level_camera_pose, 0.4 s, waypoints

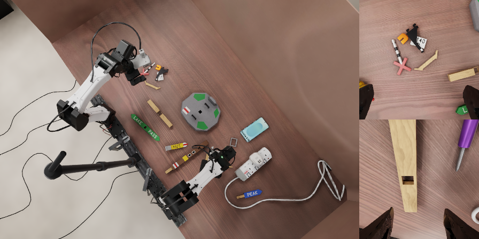R 142 1345 -66, -6 97 -25, 97 -1 -25, 51. L -187 1196 409, 38 91 16, 42 -1 -91, 97. Camera 1406, 0 99 15, 100 0 0
R536836234494597475597499475051 L453799352538591516542499409097

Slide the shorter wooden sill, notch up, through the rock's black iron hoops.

R532837234493597476597501476050
